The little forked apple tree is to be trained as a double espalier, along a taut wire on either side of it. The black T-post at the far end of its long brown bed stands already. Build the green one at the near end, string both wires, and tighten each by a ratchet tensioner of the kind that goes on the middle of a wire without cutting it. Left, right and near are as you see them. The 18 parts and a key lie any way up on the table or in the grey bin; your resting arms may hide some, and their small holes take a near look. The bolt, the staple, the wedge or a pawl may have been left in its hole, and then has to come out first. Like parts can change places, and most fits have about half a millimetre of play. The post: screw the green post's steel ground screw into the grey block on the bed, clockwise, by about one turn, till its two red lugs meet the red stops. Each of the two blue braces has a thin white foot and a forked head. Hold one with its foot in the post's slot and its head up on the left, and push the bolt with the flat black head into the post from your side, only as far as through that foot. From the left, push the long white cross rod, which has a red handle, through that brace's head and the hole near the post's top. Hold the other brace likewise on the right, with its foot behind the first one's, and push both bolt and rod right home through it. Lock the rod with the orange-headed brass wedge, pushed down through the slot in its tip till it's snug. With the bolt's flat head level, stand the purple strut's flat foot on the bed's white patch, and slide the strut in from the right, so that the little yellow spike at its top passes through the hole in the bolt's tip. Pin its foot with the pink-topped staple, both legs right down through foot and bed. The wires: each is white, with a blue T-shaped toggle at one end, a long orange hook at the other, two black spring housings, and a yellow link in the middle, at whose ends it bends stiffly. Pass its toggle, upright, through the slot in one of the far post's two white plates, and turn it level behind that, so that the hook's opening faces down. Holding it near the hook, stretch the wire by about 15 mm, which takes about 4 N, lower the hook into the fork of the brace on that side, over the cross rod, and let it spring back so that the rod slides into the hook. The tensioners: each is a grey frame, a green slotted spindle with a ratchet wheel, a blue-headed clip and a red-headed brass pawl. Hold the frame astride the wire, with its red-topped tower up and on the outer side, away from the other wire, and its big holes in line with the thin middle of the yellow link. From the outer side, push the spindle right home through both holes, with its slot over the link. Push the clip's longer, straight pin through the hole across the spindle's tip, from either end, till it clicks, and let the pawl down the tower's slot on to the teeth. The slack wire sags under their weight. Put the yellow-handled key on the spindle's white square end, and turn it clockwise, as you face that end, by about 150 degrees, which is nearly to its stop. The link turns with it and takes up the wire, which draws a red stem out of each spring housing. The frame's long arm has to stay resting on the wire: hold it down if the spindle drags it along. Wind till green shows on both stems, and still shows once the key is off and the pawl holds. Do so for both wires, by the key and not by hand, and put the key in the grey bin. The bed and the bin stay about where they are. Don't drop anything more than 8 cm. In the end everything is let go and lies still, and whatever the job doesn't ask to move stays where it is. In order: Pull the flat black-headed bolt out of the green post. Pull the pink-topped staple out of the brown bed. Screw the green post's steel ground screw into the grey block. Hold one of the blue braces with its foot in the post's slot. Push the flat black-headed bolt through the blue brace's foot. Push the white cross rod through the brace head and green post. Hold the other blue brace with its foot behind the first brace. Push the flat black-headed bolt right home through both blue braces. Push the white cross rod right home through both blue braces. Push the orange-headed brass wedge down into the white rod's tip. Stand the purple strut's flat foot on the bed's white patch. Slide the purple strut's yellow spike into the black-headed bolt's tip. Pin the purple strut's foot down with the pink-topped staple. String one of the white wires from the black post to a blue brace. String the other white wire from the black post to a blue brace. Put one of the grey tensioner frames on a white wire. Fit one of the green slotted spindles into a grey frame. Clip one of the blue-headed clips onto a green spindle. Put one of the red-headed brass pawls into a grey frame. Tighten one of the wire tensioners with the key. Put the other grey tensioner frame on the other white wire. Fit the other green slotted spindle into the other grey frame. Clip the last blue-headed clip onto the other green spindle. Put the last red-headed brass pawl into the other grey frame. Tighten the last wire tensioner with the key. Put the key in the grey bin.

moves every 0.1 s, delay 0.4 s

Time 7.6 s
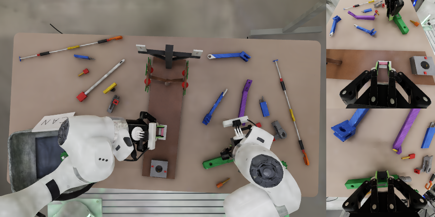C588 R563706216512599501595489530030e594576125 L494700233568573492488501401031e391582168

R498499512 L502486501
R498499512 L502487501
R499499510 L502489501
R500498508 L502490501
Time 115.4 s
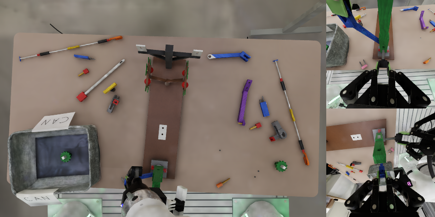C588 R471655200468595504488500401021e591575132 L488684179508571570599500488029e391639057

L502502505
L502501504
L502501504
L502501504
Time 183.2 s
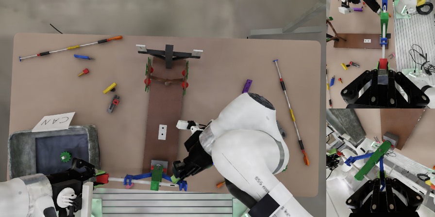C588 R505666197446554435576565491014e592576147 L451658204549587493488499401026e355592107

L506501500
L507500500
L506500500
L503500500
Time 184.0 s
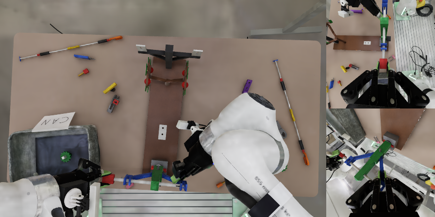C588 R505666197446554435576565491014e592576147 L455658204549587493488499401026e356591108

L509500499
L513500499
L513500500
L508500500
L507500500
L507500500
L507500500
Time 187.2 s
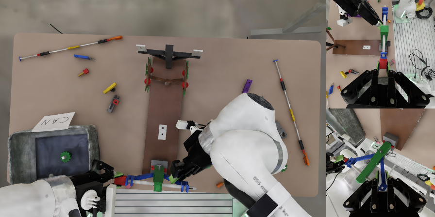C588 R505666198446554436576564491027e592577147 L464658203549587493487499401026e358588113

R515497506502505494500
R521500505506509489500
R525501501509511488500
R523502498508512488500
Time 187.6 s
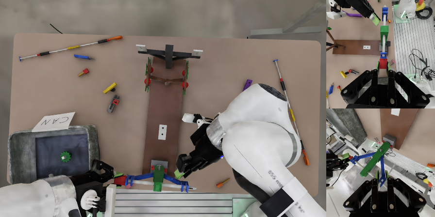C588 R510663203446555437577563490027e595576145 L464658203549587493487499401026e358588113

R523507501508512488500
R523507501508512487500
R523506499508512487500
R523506498508512487500
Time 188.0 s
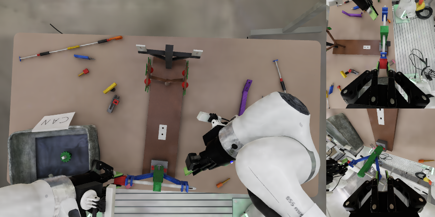C588 R517663204447569450584552483027e599575136 L464658203549587493487499401026e358588113

R523509497508512488500
R522510496508512488500
R520511492508512487500
R518512490508512487500
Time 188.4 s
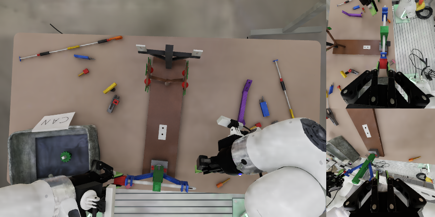C588 R526666205454583468588538473027e604576122 L463658203549587493487499401026e358588112

R515513488508512487500
R514514487508512487500
R511513486508512487500
R509513486508513487500
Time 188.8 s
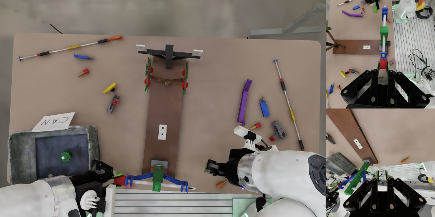C588 R534671202466593484588525460027e607580108 L463658203549587493487499401026e358589112

R508513485508513487500
R507513485508512487500
R504512484508512487500
R504512485508513487500
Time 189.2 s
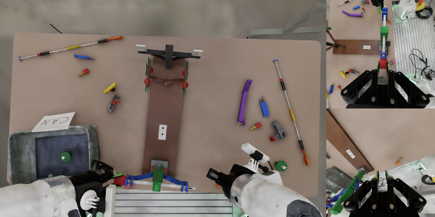C588 R537677196483598499583514447027e606585095 L463658203549587493487499401026e358589112

R504513485508513487500
R505512485508512487500
R504512484508512487500
R504512484508513487500
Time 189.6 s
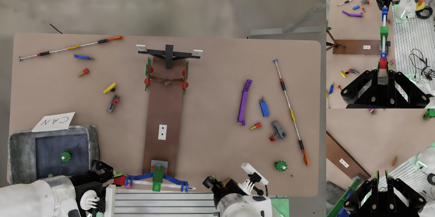C588 R538684188505599513573505432027e603591085 L463658203549587493487499401026e358589112

R504512485508513487500
R504511488507512487500
R502506493504507492500
R502506496502505494500
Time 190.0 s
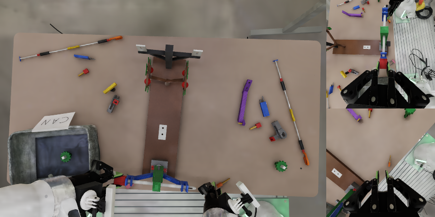C588 R539689182523595520562502421027e599595081 L463658203549587493487499401026e358589112

R505507497502506495500
R505509495503505494500e487504497
R502506497503504496500e490505496
R503502498501503498500
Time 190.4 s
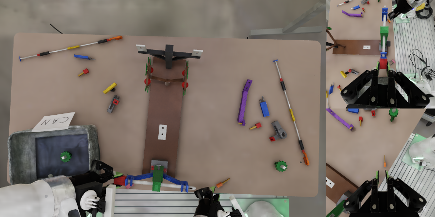C588 R540693179537590523553500415027e593596079 L463658203549587493487499401026e358589112

R503502500
R504504501
R505506502
R504506502
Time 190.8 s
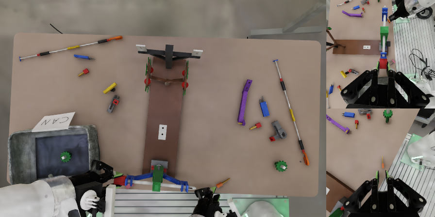C588 R541696177543587524548501412027e590597079 L463658203549587493487499401026e358589112

R502502501
hold
hold
hold
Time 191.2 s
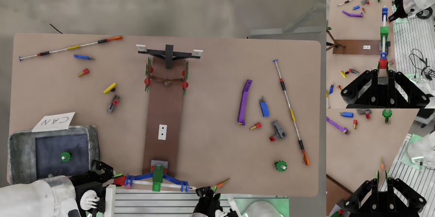C588 R542698177543587524548500412027e590597079 L463658203549587493487499401026e358589112

hold
hold
hold
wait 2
R505507501501500499500
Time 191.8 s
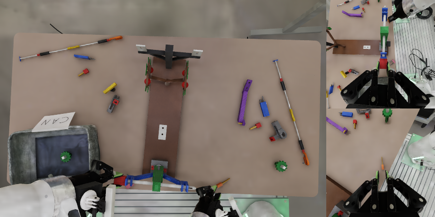C588 R542698178544587524548500412027e589597079 L463658203549587493487499401026e358589112

R508514502
R510521505
R509522505501501501500
R506516505
R503510503
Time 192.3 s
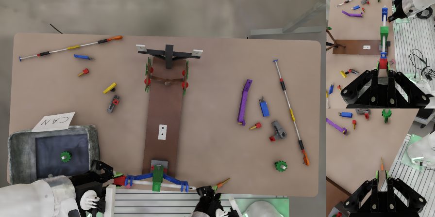C588 R544700178545586524548500412027e589596080 L463658203549587493487499401026e358589112

R500504501500500501473
R500502500500500501473
R500501500500500501476
R500501500500499501486
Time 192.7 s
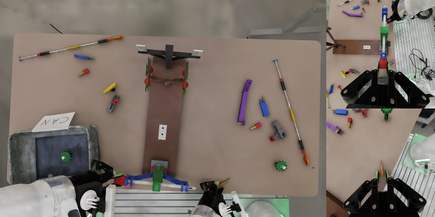C588 R547707179545586524547501412027e587596081 L463658203549587493487499401026e358589112

R500501500500499501491
R500501500500500501491
R500501500500500500491
hold
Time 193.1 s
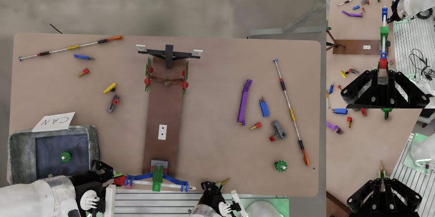C588 R547707179544586524547501412009e586596081 L463658203549587493487499401026e358589112

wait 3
R500496500
R500491500
R500484499
R500478499
R501477499
R501478500
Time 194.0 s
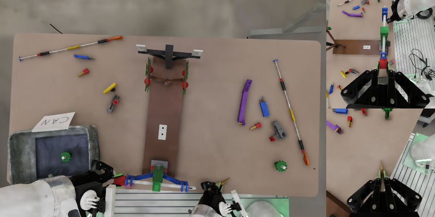C588 R547706179544587524547501412009e588596080 L463658203549587493487499401026e358589112

R501486501
R500493500e501505495
R501498500e499504496
R500498500
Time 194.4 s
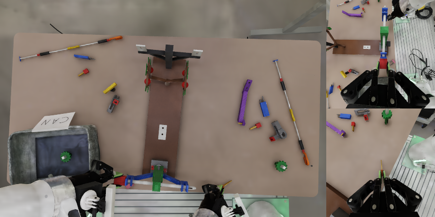C588 R547698179544587524547501412009e590598078 L463658203549587493487499401026e358589112

R500497501
R500497500
R500497500
hold
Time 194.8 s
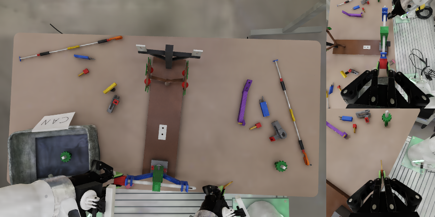C588 R547698179544587524547501412009e591599077 L463658203549587493487499401026e358589112

hold
hold
hold
R498494503499501504491
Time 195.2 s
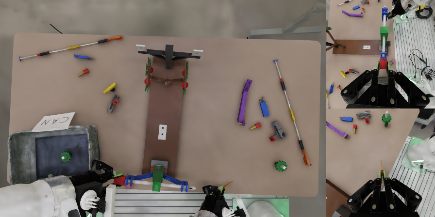C588 R547697179544586524547501412009e591599076 L463658203549587493487499401026e358589112

R496488505498503509491
R493482508497504514491
R493480508496504515491
R492478509496504516491
R492478510496505517491
R492477510496505518491
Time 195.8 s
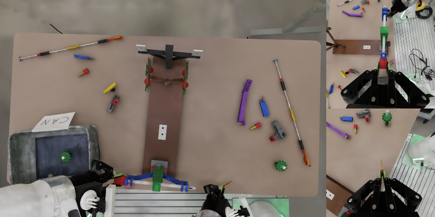C588 R545693181535591521543504410009e593599076 L463658203549587493487499401026e358589112

R491477509496505517491
R490477509496504517491
R490477509496504517491
R491477510496505518491
